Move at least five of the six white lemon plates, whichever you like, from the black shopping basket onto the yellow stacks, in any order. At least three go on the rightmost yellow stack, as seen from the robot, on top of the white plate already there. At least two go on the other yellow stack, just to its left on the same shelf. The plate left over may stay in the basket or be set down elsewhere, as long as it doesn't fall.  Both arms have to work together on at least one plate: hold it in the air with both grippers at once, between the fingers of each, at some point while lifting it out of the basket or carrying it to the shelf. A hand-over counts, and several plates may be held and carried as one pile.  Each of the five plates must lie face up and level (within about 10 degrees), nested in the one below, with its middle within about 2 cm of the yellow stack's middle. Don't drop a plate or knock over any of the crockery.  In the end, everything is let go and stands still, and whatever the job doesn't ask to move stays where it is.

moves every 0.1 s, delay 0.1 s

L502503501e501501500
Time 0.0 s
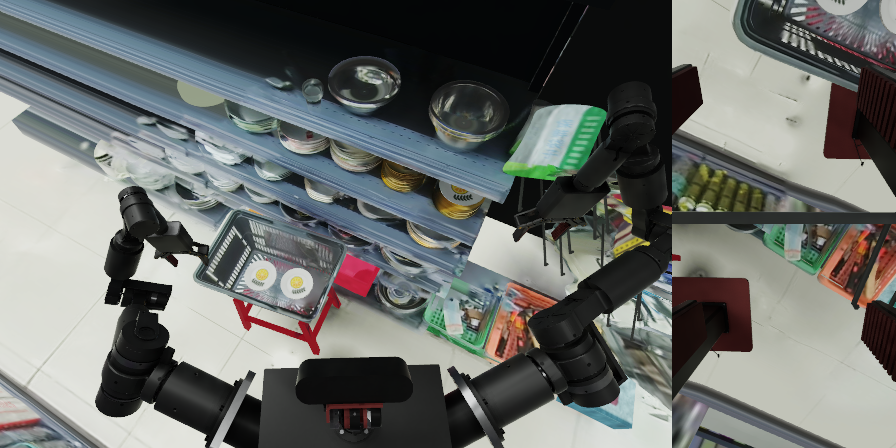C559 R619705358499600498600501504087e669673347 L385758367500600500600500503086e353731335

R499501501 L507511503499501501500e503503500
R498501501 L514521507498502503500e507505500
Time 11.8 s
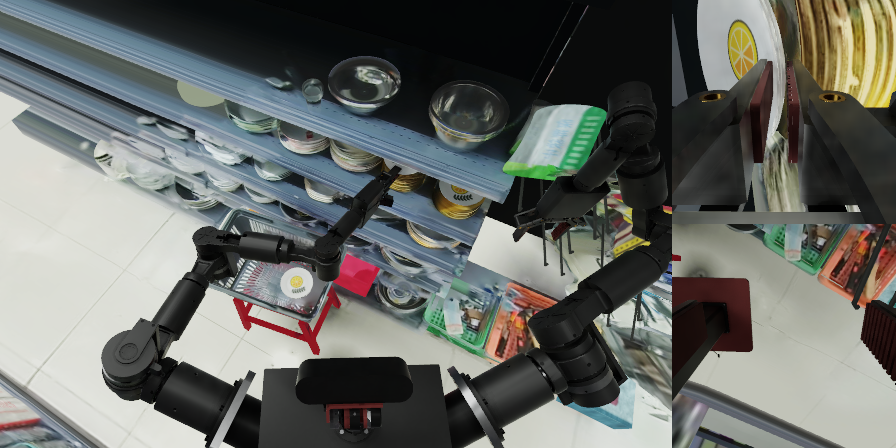C559 R619705358499600498600501504087e669673347 L541715422554526580485596478013e415709360

L500498500
L500498500500500500504
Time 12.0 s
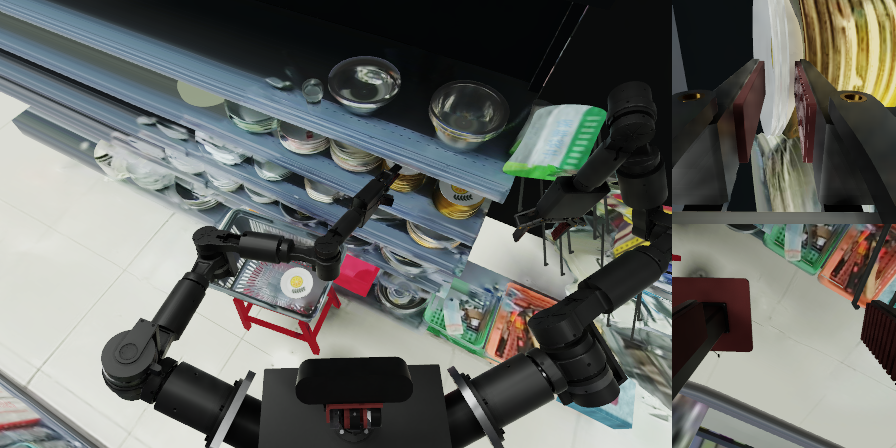C559 R619705358499600498600501504087e669673347 L542714422554526580485597478018e415708360

L500498500
L498499497500500500505
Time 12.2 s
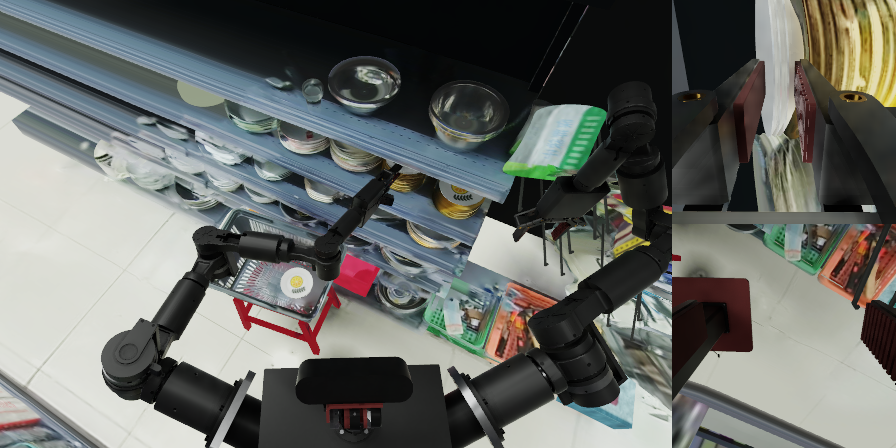C559 R619705358499600498600501504087e669673347 L542714422554526580485597479019e415708360

L496499494
L495500494
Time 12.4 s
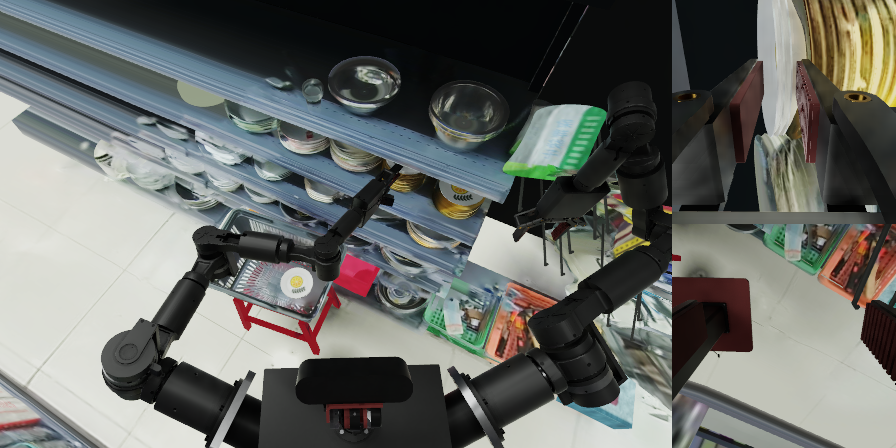C559 R619705358499600498600501504087e669673347 L542713420555526580485597479021e415708360

L496500495
L497501497
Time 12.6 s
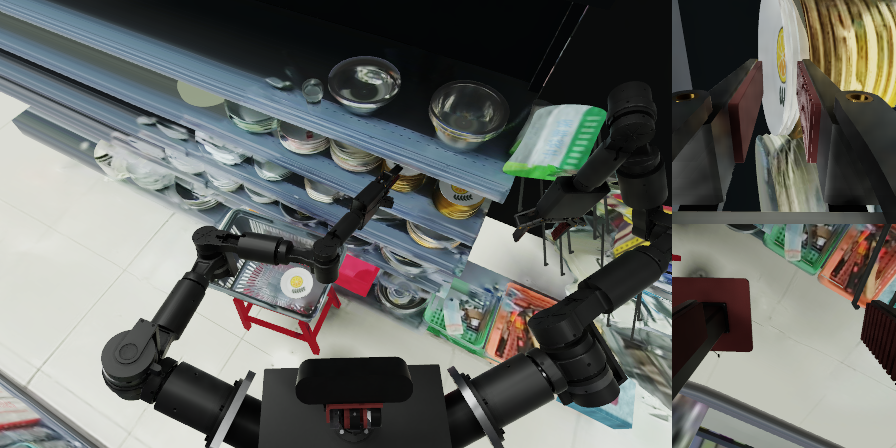C559 R619705358499600498600501504087e669673347 L541713419555526580485597479021e414708360

L493495490500500500505
L487488483500500500505
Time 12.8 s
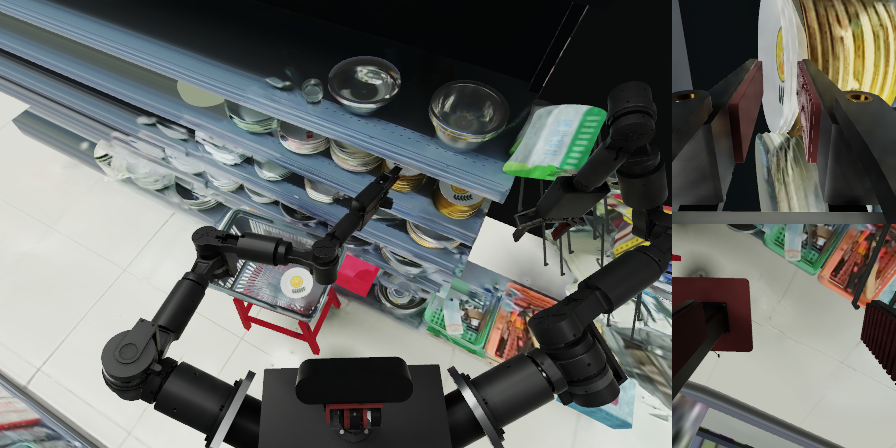C559 R619705358499600498600501504087e669673347 L540712417555526580485597479022e414708360

L492492489
L498498497
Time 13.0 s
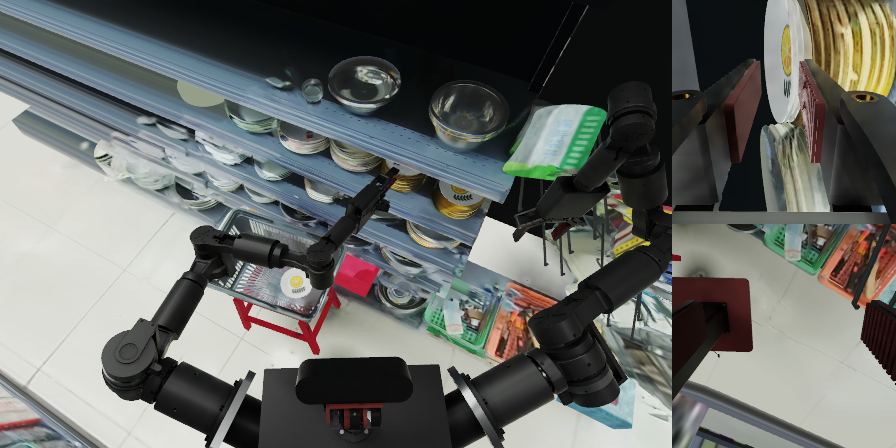C559 R619705358499600498600501504087e669673347 L538710415555525580486597479024e413708360

hold
hold
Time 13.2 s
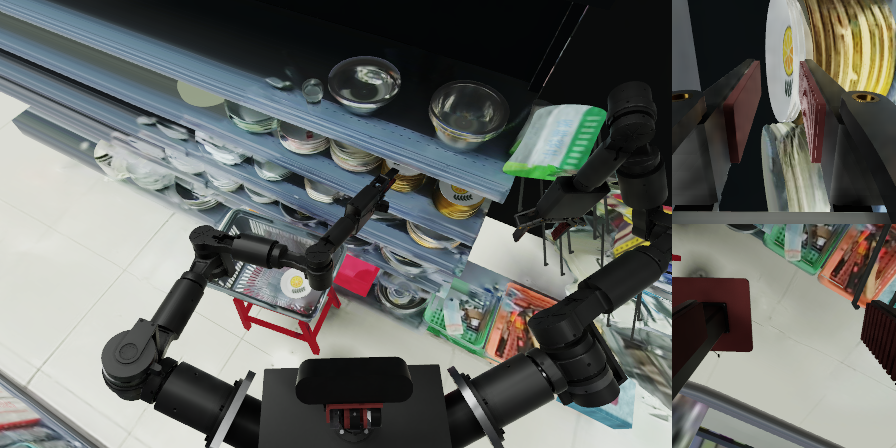C559 R619705358499600498600501504087e669673347 L538710414555525580486597479024e413708360

L500500501501501501500e498498501
L499499504503503502500e490496503
L497498506507506504500e478492505
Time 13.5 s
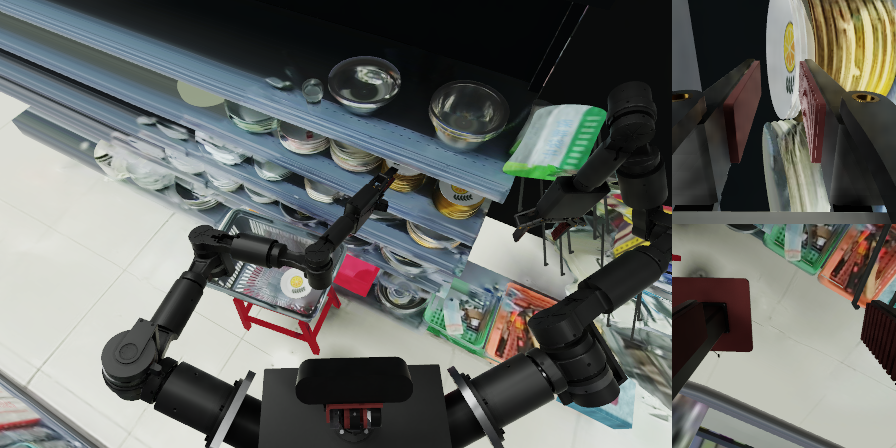C559 R619705358499600498600501504087e669673347 L537709415555525580485597480024e411708361

L494501507510510506500e466488507
L489506506511512508500e455484506
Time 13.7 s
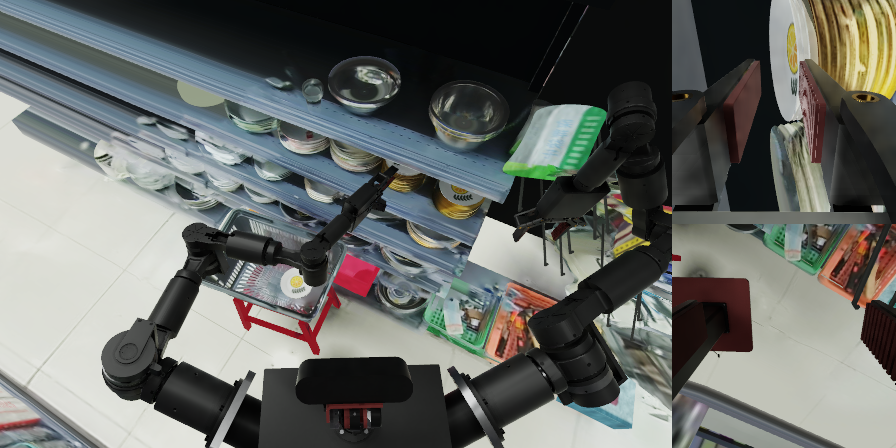C559 R619705358499600498600501504087e669673347 L537709416559522577480597487024e406706362

L483514504511514511500e449481504
L478523500510515513500e444479500
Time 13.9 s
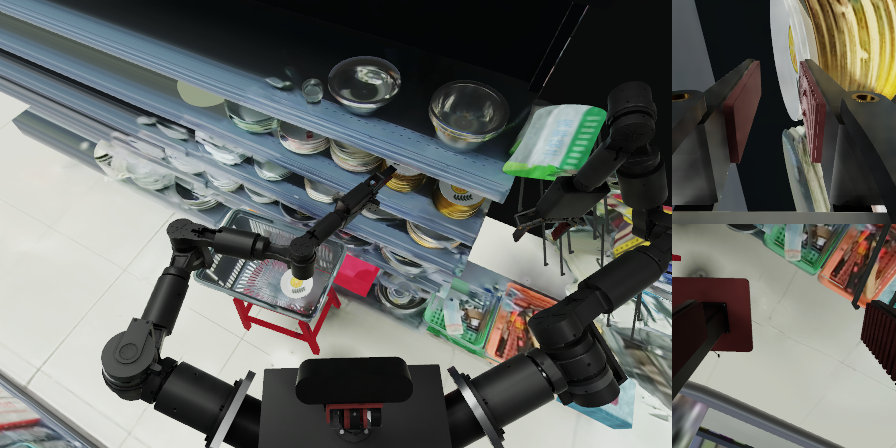C559 R619705358499600498600501504087e669673347 L535711416567520571471596500024e394701363

L470533495509516513500e441478495
L463541489507516514500e439477490
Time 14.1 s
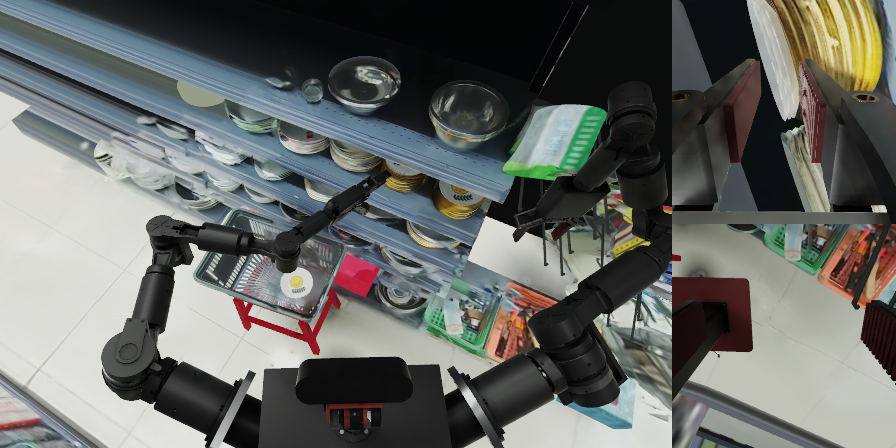C559 R619705358499600498600501504087e669673347 L530717414574522564463592511024e382697362

L456548485504516516500e441476485
L452549481502515515500e445477481
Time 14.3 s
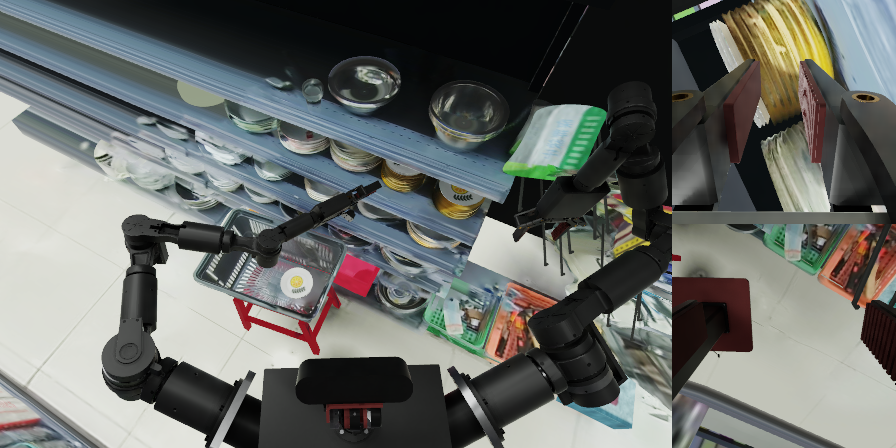C559 R619705358499600498600501504087e669673347 L522727411578529555454587520024e370692359

L450546478500513512500e451479479
L452542476498511511500e458481478
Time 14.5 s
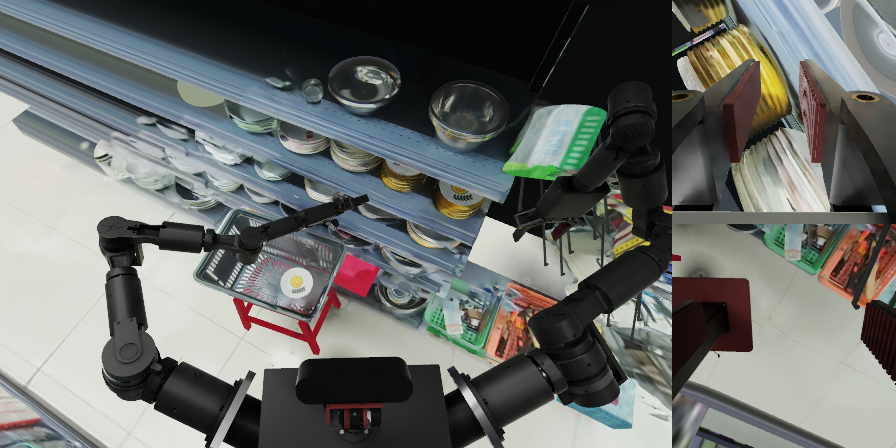C559 R619705358499600498600501504087e669673347 L512737405581536547449582525024e360688355

L458534477497509509500e466484480
L468524482497506506500e476488484
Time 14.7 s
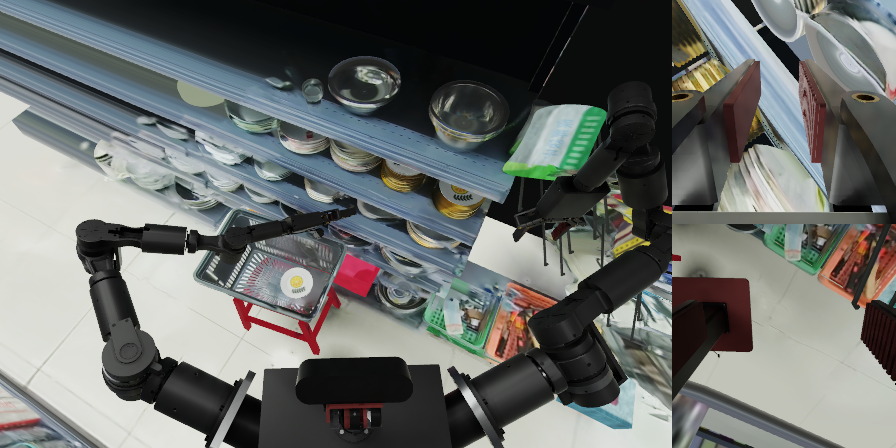C559 R619705358499600498600501504087e669673347 L506742401581541542446580527024e354685352

L480515489499503504500e486493490
L491506496e494497496
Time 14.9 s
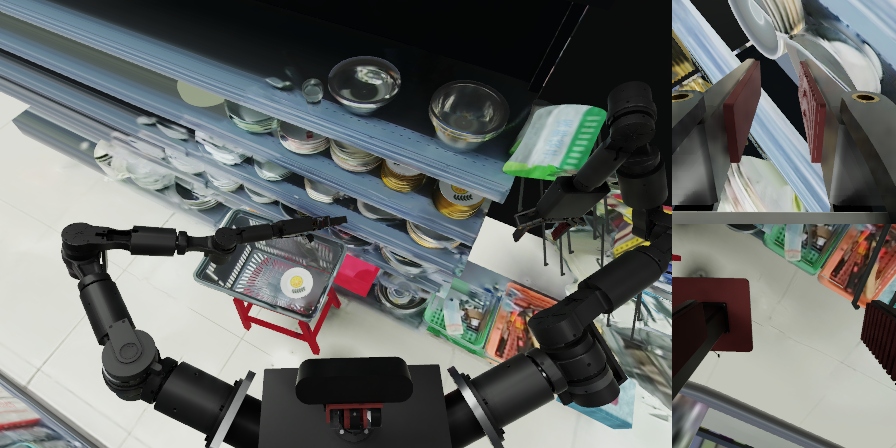C559 R619705358499600498600501504087e669673347 L499747398581545538443578528024e349683348

L498501499
hold
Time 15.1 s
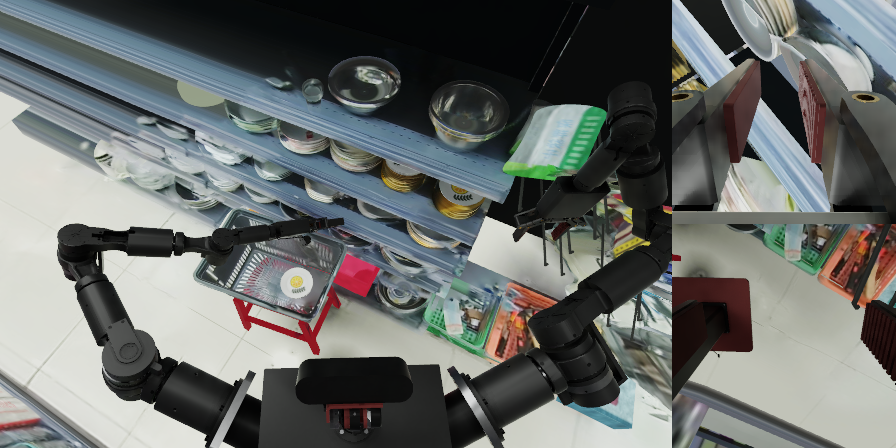C559 R619705358499600498600501504087e669673347 L498748398580546538443577528024e349682348

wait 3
L494517502497500502500e499504499
L476558506492499507500e500509500
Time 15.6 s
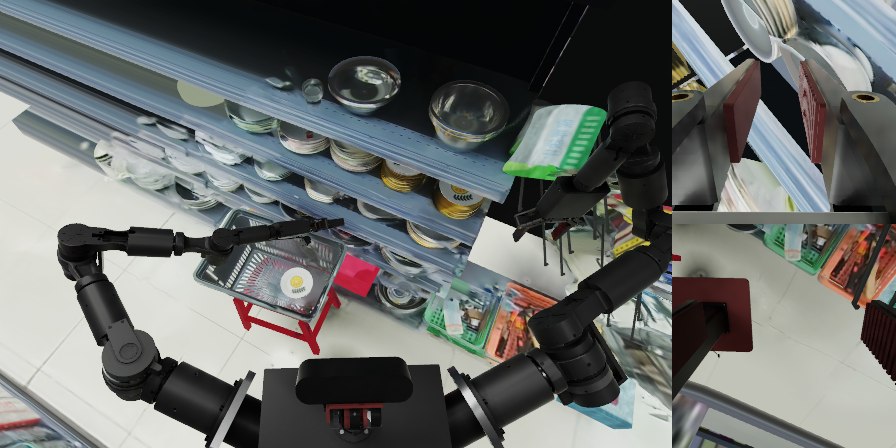C559 R619705358499600498600501504087e669673347 L498750397580547537443577528024e349683348

L451606507484497512500e501515500
L426640500480497517500e501520500
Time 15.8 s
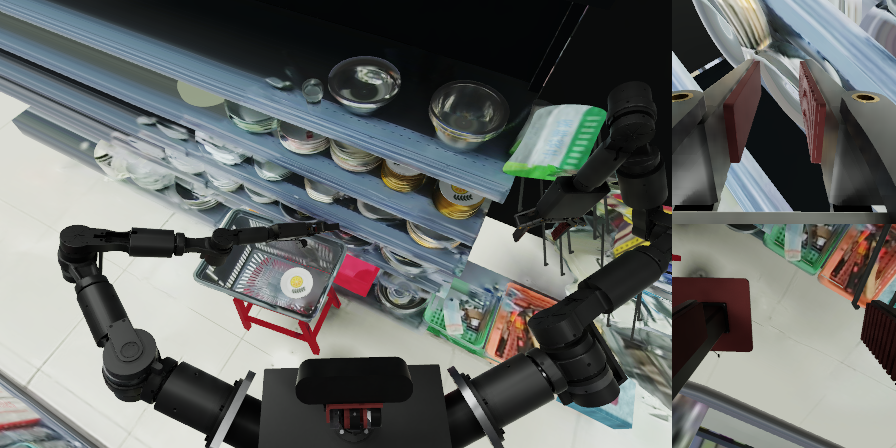C559 R619705358499600498600501504087e669673347 L492764399577554534438576521024e349685348

L406651488478496518500e501524499
L441588488486496510500e500515499
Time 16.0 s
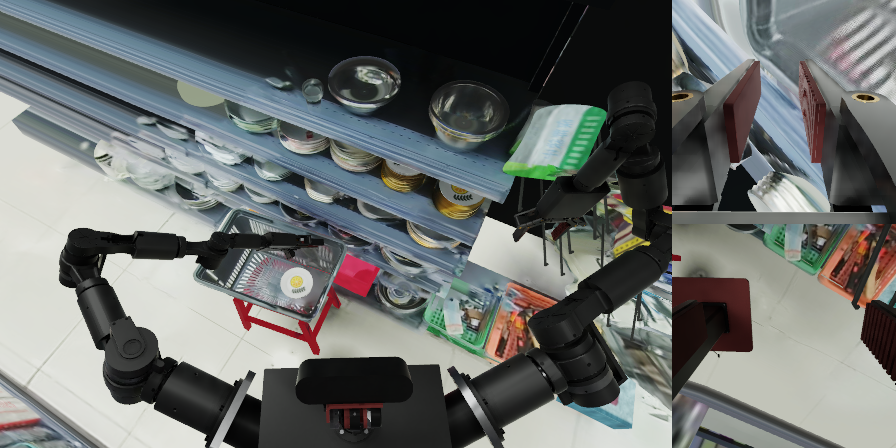C559 R619705358499600498600501504087e669673347 L470803397566571524426567506024e349690348

L438578481487496509500e500515498
L417594470484497511500e500519497
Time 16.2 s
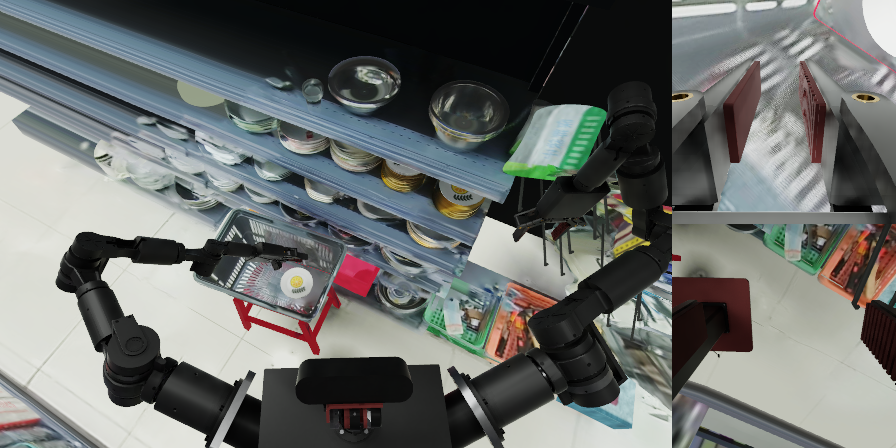C559 R619705358499600498600501504087e669673347 L462813394563575520424564500024e349693347

L413589467485497512500e500519496
L444551477491499507500e500512497
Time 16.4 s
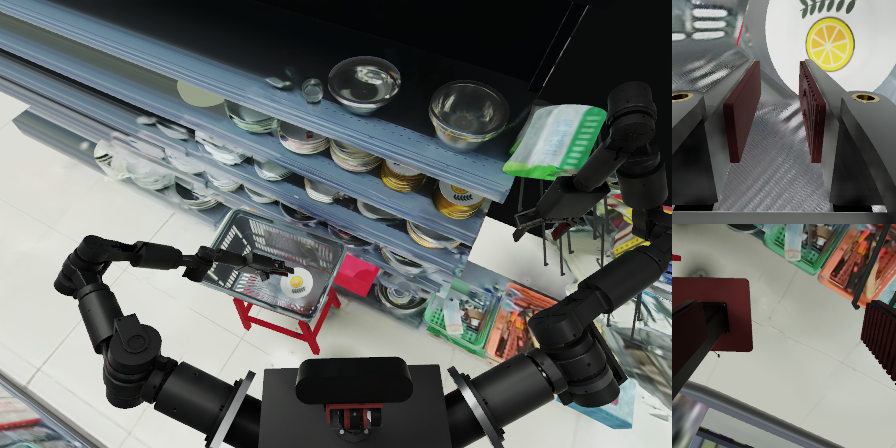C559 R619705358499600498600501504087e669673347 L439838386554583511417555489024e349697347

L478519491497500503500e500505499
L495504498
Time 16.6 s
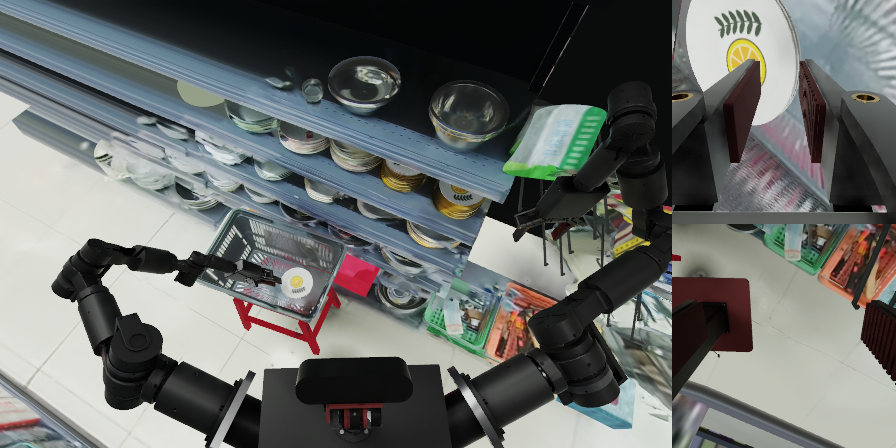C559 R619705358499600498600501504087e669673347 L434842383552585508416553487024e349698346

hold
hold
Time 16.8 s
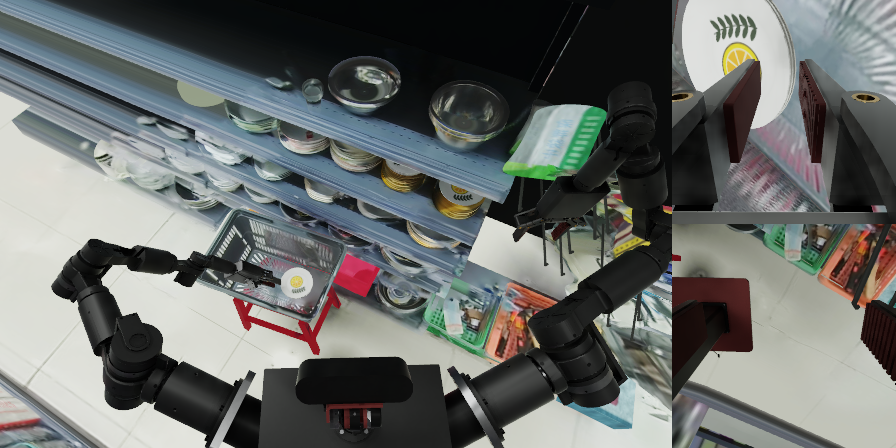C559 R619705358499600498600501504087e669673347 L434842383552585508416553487024e349699346

hold
L501504501500500500506
L502509502500500500506
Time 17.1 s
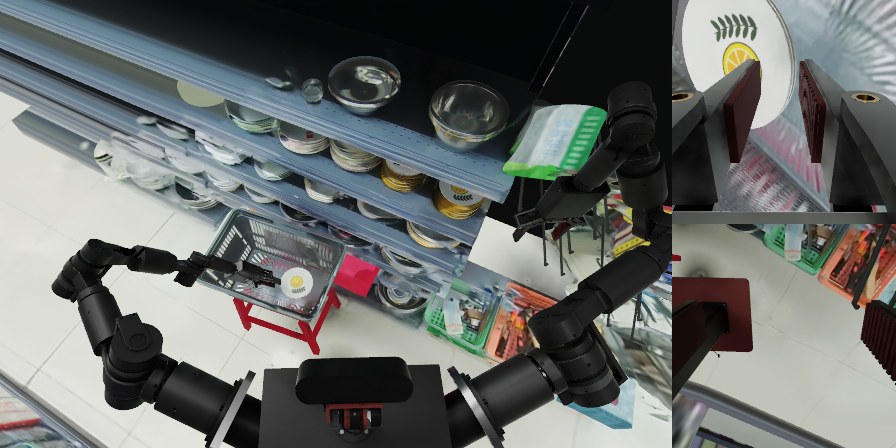C559 R619705358499600498600501504087e669673347 L434842384552585509416553487024e349699346

L502511502500500500505
L501511501
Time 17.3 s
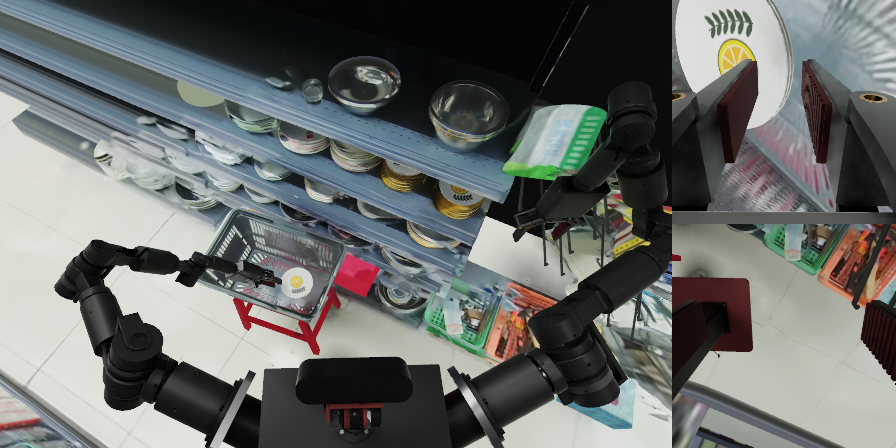C559 R619705358499600498600501504087e669673347 L435844384552585509416553488027e350701347

L504511500
L506512500
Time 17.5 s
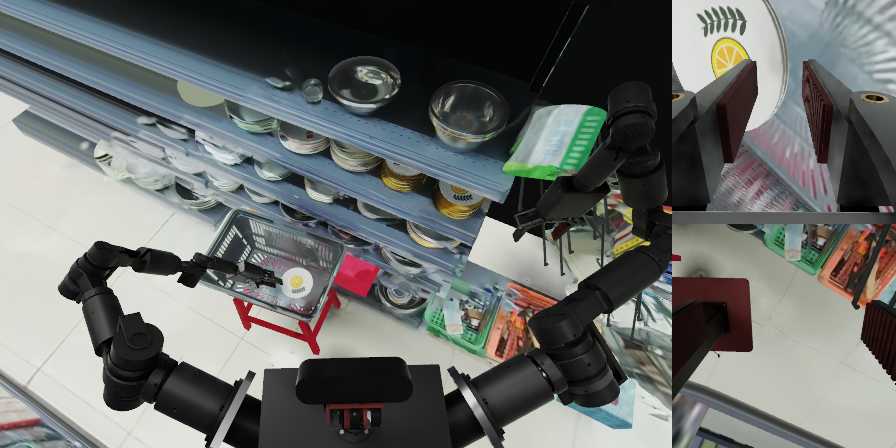C559 R619705358499600498600501504087e669673347 L435846385552585509416553488028e351703347

L508513501
L508513501
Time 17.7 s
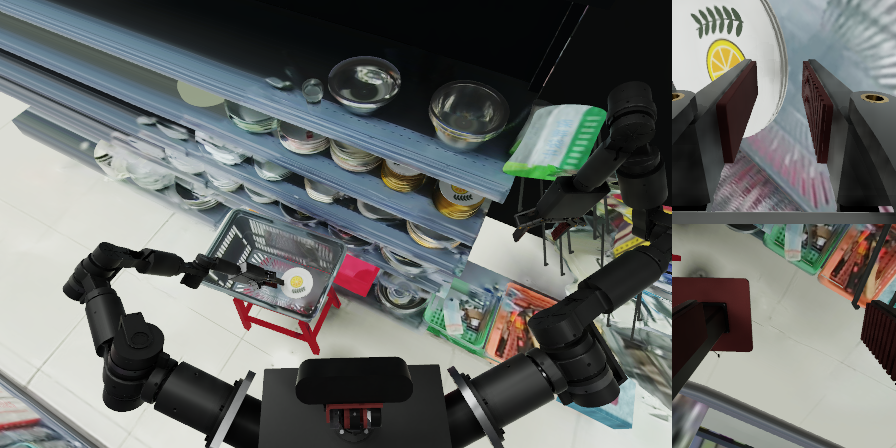C559 R619705358499600498600501504087e669673347 L437850385552585509416553487028e353706347

L505507499
L503505499
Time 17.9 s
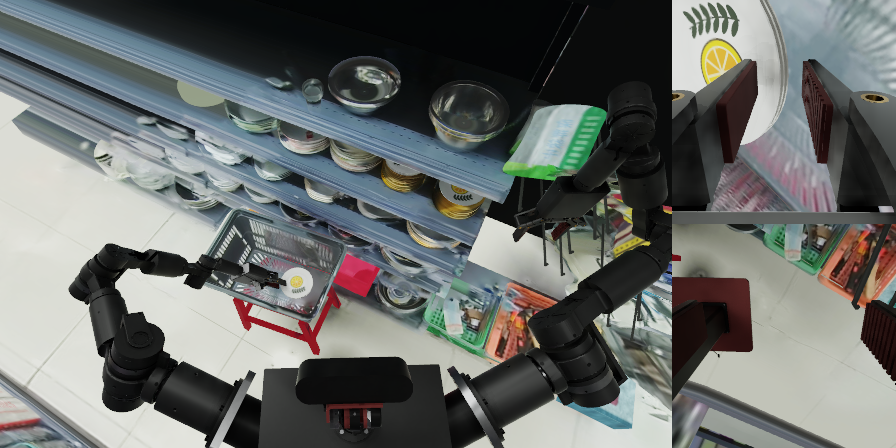C559 R619705358499600498600501504087e669673347 L438851385552585509416553488028e354707347

L504506500
L503505501
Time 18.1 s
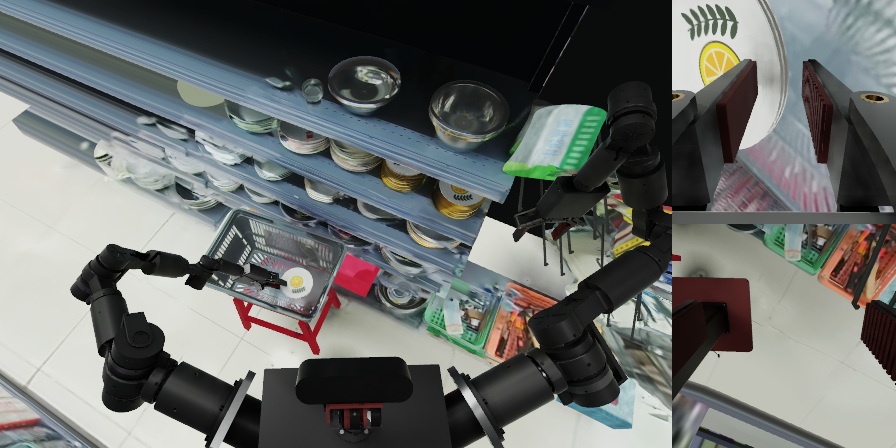C559 R619705358499600498600501504087e669673347 L439853385552585509416553487028e355708347

L502504501
L500500500
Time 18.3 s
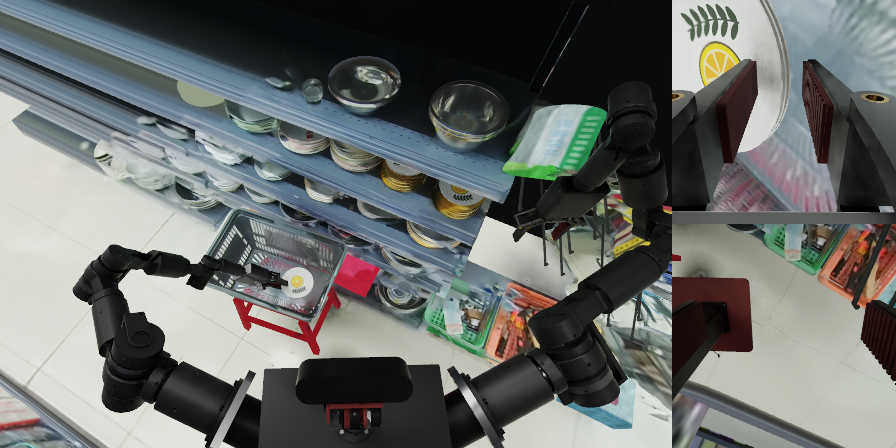C559 R619705358499600498600501504087e669673347 L439852386553585509416553488028e355709348

L500500500
L496498501
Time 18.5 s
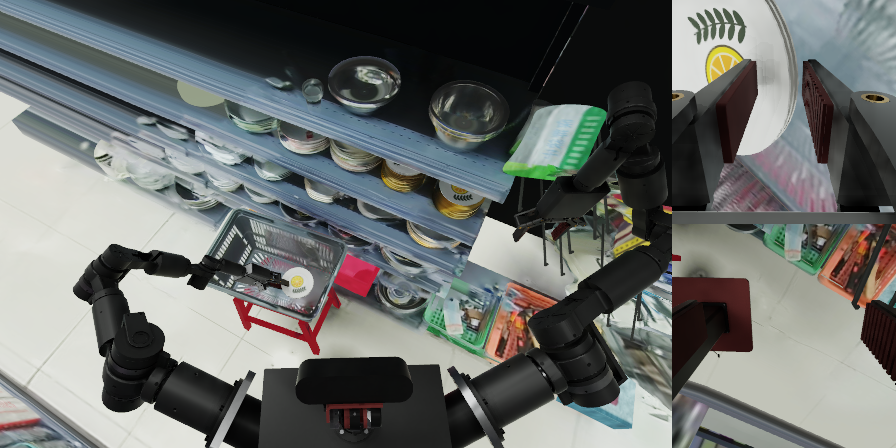C559 R619705358499600498600501504087e669673347 L440852386552585509416553488028e355708348

L497497501
Le498499499
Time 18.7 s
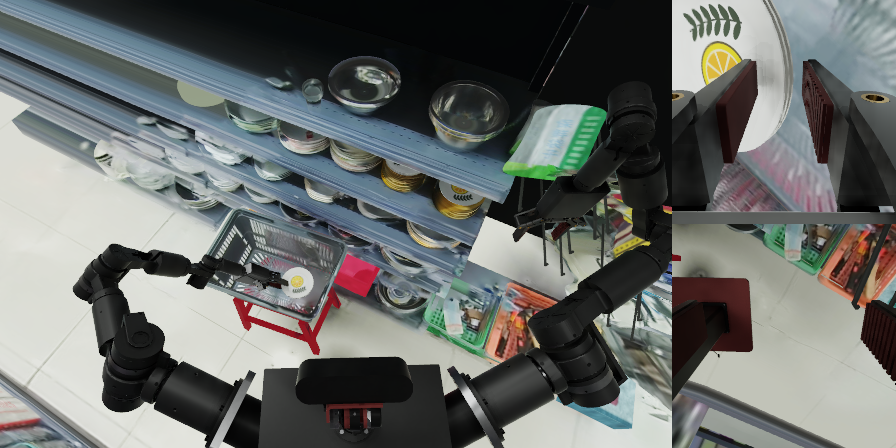C559 R619705358499600498600501504087e669673347 L440852385553585509416553488028e355708348

hold
L499500500501500500472
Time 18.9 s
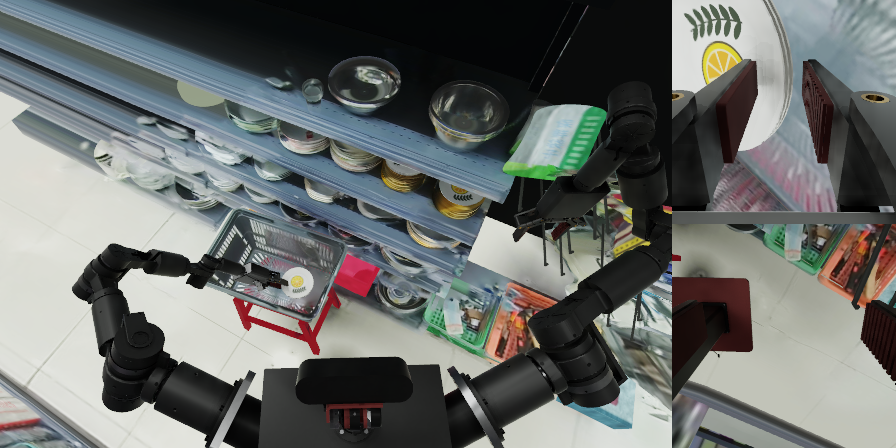C559 R619705358499600498600501504087e669673347 L439852386552585509416553488028e355708348

L499500500500500499472
L499494500500500500483
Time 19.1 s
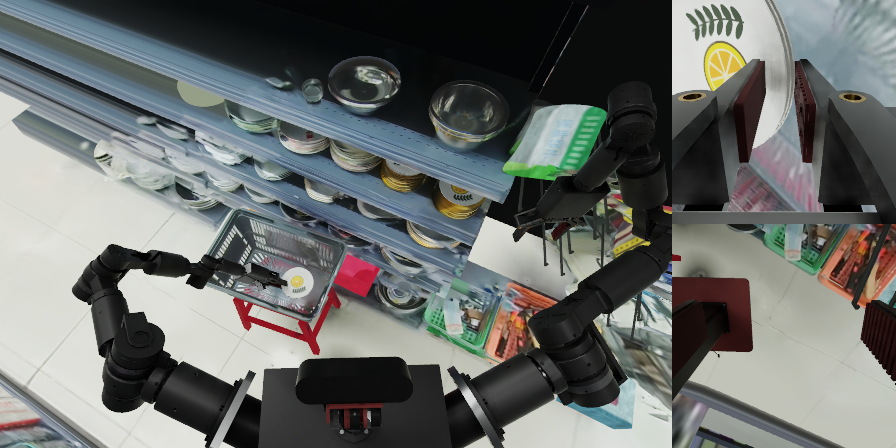C559 R619705358499600498600501504087e669673347 L440851386553584509417554487010e354708347

L500488500500500500491
L500476500500500500492
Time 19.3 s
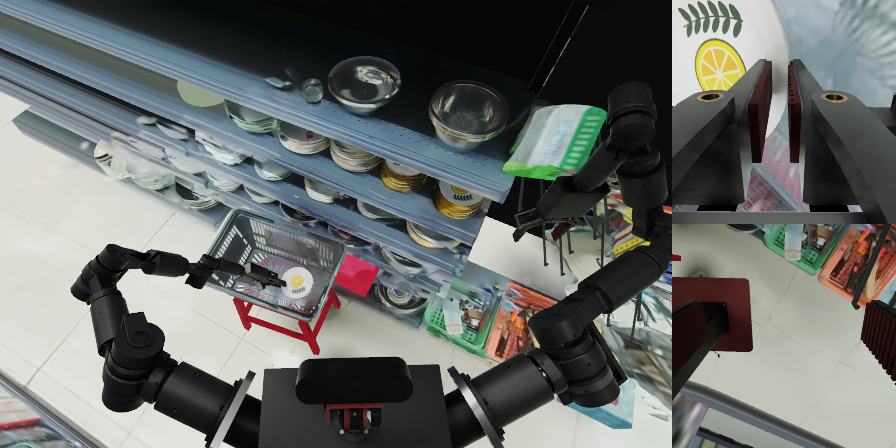C559 R619705358499600498600501504087e669673347 L439850385553584508417554487009e354707348

L500467501501500500492
L500459502
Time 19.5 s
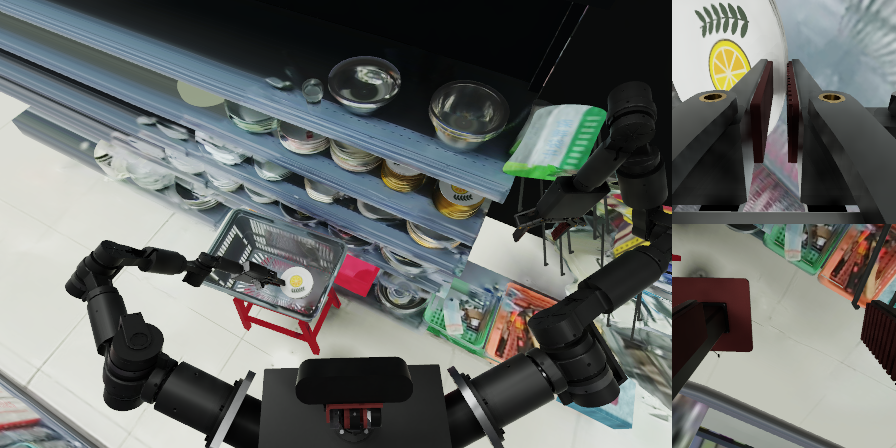C559 R619705358499600498600501504087e669673347 L439843384553585508416553487007e352700348

L500455502500500500494
L500472504501500500494
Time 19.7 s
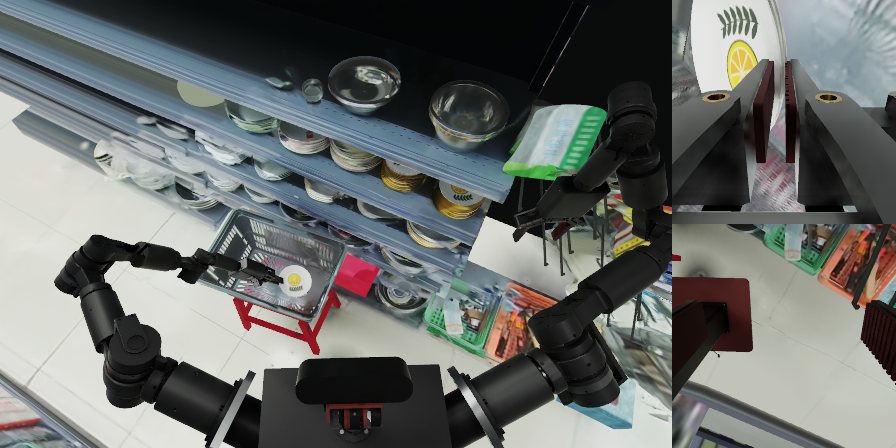C559 R619705358499600498600501504087e669673347 L438835384552585508416553486007e350694348

L501490504502501500494
hold
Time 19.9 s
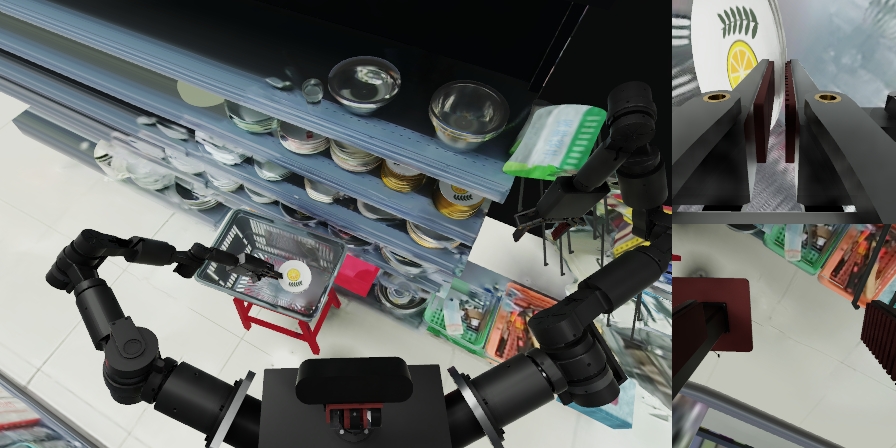C559 R619705358499600498600501504087e669673347 L438832386552585510416553487007e350690349

hold
hold
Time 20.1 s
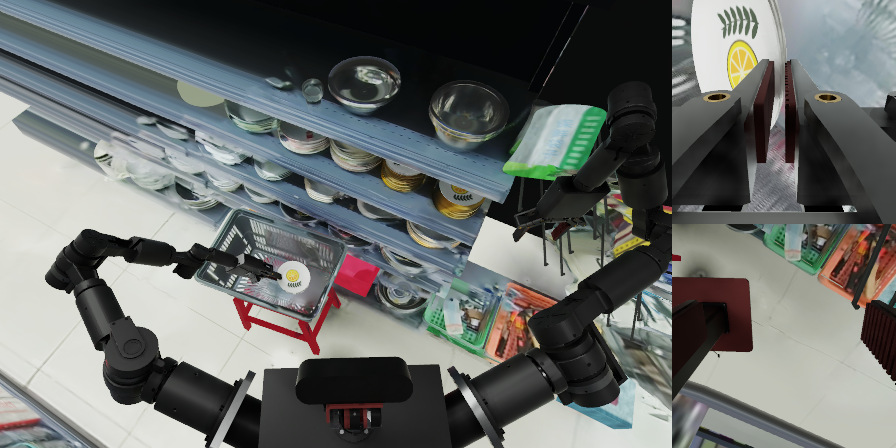C559 R619705358499600498600501504087e669673347 L438832386552585509416553487007e350690349

hold
hold
